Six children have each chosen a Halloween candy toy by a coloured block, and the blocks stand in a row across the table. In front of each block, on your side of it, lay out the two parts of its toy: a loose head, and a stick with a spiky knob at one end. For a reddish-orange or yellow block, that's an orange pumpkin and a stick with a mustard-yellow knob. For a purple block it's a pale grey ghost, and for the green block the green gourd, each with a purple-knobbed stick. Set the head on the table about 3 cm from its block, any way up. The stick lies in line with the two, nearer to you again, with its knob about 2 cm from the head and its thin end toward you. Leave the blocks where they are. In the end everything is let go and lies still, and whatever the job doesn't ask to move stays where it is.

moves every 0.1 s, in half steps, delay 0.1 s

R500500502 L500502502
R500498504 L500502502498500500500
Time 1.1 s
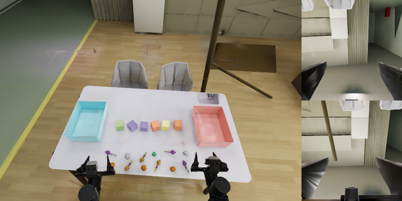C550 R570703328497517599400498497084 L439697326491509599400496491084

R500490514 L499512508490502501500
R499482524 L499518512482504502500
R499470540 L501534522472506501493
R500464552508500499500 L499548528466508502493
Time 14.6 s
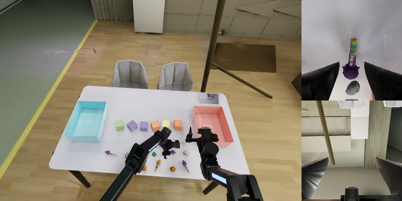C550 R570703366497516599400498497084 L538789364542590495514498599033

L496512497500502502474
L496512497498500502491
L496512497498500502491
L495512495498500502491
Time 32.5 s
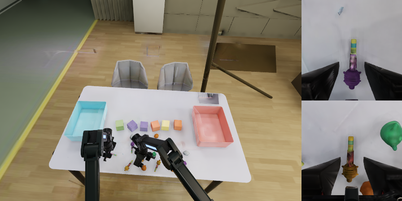C550 R492787359505600500588495453039 L434789363500600499479499402041

R496502502502500502461 L500508502500500500460
R498500502502500502475 L500508498500500500474
R496500502502500502490 L500508498500500500490
R496500502502500500490 L500508496500500500490
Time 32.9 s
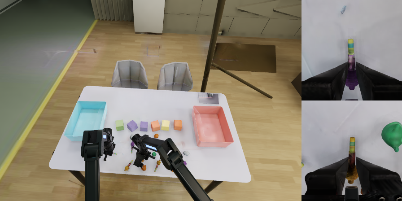C550 R492788359505600501588496453011 L434789364500600500479500402011

R496498502502500500490 L500508496500500500490
R498494502 L500500496
R500488500 L502494496
R500464500 L500470496
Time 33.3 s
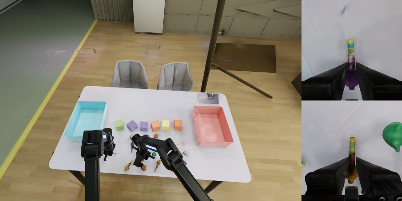C550 R491788359505600501588496453011 L434789364500600500479500402011

R500440500 L500448496
R498430504 L500442502
R498434504 L499450506
R502458500 L500472500
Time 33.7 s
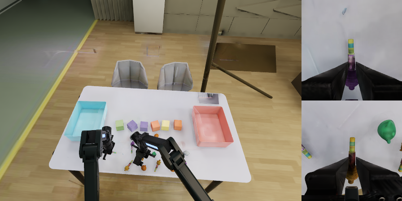C550 R491779359504600502588497453011 L434782364500600500479500402011

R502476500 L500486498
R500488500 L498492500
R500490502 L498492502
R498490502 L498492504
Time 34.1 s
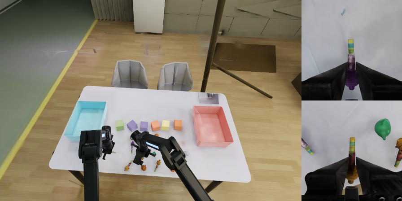C550 R492776359505600501588496453011 L434781363500600499479499402011

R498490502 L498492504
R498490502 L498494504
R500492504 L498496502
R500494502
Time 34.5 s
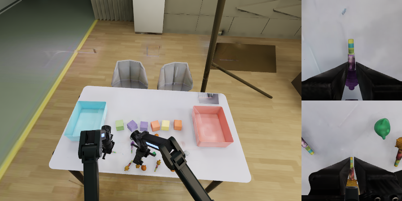C550 R491776359505600501588496453002 L434780363500600500479500402011

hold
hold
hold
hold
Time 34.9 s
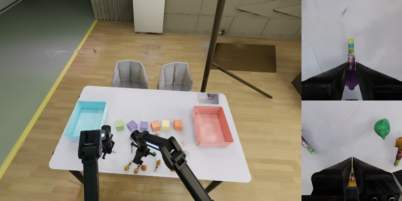C550 R491775359505600502588496453000 L434780364500600500479500402011

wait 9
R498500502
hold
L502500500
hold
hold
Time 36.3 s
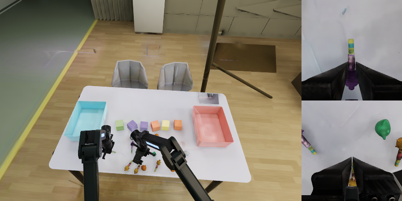C550 R491774360505600502588497453000 L434780364500600500479500402011

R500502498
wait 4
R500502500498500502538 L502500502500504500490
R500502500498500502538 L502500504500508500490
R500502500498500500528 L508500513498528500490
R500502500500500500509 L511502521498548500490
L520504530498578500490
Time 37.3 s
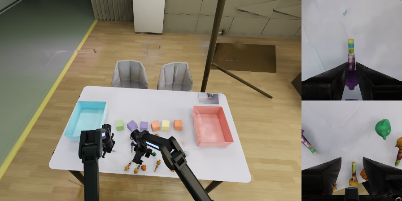C550 R491775360505600502588497453037 L435779366500600500469500405011

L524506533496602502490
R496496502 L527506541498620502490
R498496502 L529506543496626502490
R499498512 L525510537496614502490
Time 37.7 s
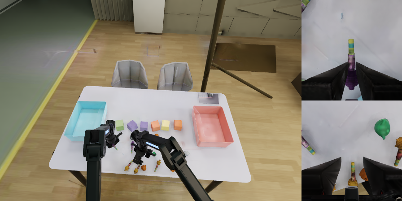C550 R491775359505600501588496453037 L440779373499600501419500441011

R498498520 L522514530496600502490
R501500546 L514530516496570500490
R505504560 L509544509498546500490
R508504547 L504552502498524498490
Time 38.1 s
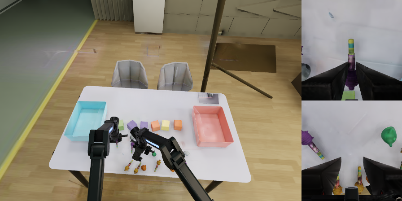C550 R489774367503600504588499452037 L443781377499600501400499492011

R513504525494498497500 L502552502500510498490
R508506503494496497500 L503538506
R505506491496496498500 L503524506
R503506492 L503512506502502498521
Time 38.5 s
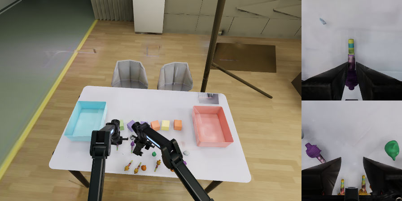C550 R491774373504600503588498452037 L443788376498600499400498498011

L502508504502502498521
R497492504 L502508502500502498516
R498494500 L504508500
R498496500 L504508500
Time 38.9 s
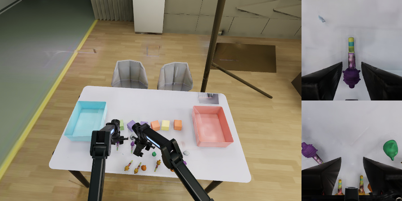C550 R491775372505600501588497453037 L443789377498600499400498499030

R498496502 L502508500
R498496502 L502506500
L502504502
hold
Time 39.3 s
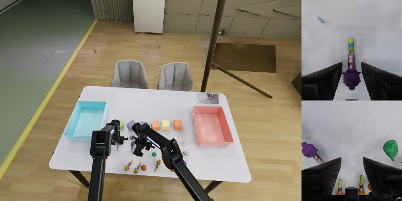C550 R491775372504600501588497453037 L442790377498600499400498499030

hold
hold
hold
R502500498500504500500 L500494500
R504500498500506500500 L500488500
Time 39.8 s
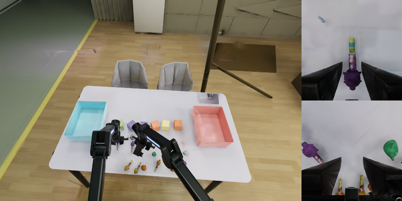C550 R491775372504600501588497453037 L443790377499600499400499499030

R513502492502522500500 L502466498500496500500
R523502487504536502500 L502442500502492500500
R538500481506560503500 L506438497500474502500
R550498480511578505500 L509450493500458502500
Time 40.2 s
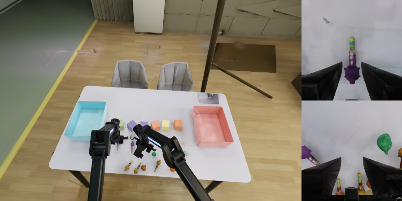C550 R495775368505600500580496441037 L443784377499600499400499496030

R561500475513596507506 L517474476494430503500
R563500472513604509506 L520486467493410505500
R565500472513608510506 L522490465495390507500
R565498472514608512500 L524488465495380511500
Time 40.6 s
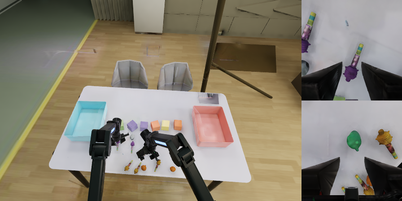C550 R508775359504600503536501407043 L447780373499600495411497454030

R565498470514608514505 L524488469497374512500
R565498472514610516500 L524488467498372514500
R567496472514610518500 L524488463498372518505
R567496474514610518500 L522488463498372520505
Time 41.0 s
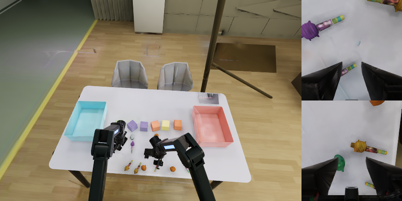C550 R521775348501600507472507404048 L453779368497600490467490406031

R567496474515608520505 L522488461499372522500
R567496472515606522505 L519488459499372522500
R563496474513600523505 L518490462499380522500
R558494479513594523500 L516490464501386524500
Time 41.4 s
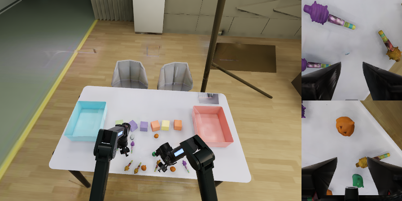C550 R532775339497599512424506435052 L457779364495599487534489407034

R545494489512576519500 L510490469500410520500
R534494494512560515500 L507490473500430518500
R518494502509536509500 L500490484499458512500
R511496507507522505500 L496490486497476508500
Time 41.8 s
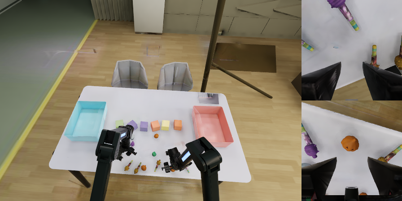C550 R540775333494598519402498478054 L459778359493598484580496441034

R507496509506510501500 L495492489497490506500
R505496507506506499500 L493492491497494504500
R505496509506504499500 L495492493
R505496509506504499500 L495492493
